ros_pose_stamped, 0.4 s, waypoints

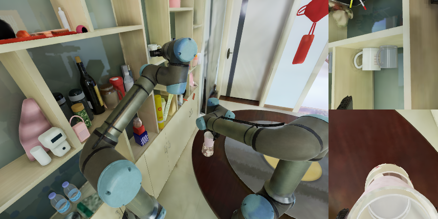R 475 -144 191, 0 -1 -100, 69 72 -1, 83. L 431 159 828, 87 46 -17, -47 89 0, 87. Camera -338 -2 977, 82 19 -55, 17 -98 -9
right_pose: {position: {x: 0.4753, y: -0.1437, z: 0.1907}, orientation: {x: -0.373, y: -0.928, z: 0.003, w: 0.000}}
right_gripper: {position: 0.0833}
left_pose: {position: {x: 0.4310, y: 0.1588, z: 0.8283}, orientation: {x: -0.182, y: 0.744, z: 0.156, w: 0.624}}
left_gripper: {position: 0.0870}

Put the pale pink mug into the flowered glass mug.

right_pose: {position: {x: 0.4769, y: -0.1413, z: 0.1867}, orientation: {x: -0.374, y: -0.927, z: 0.004, w: 0.001}}
right_gripper: {position: 0.0426}
left_pose: {position: {x: 0.4314, y: 0.1585, z: 0.8287}, orientation: {x: -0.182, y: 0.744, z: 0.154, w: 0.625}}
